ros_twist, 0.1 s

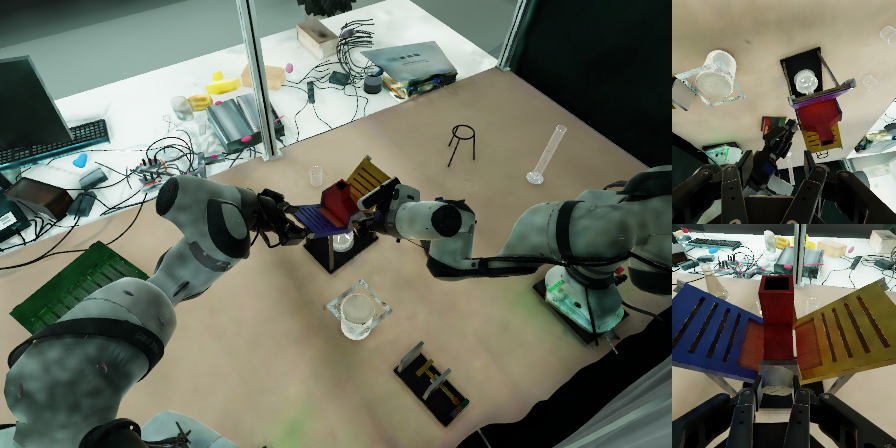R 407 -33 208, 72 15 -68, 20 -98 -1, 36. L 370 164 373, 7 -70 -71, 99 -4 14, 63. Camera -189 381 1154, 52 -29 -80, -49 -87 0

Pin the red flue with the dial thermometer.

right_twist: {linear: {x: 0.000, y: 0.003, z: 0.005}, angular: {x: 0.00, y: 0.00, z: 0.00}}
right_gripper: {position: 0.001}
left_twist: {linear: {x: 0.000, y: 0.000, z: 0.000}, angular: {x: 0.00, y: 0.00, z: 0.00}}
left_gripper: {position: 0.062}
